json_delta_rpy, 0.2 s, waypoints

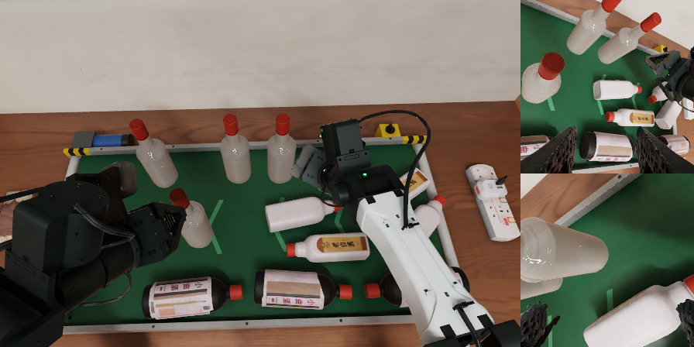R 430 -149 196, 55 15 -82, -35 -85 -39, 90. L 261 104 379, 65 -37 -67, 5 -86 51, 43. Camera 78 -37 843, 48 1 -88, -1 -100 -2

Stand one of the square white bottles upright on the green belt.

{"right": {"position": {"x": 3.3, "y": -8.2, "z": 4.8}, "rotation": {"roll": 2.6, "pitch": 6.3, "yaw": -10.3}, "grip": 0.91}, "left": {"position": {"x": -0.1, "y": -0.2, "z": 0.2}, "grip": 0.46}}
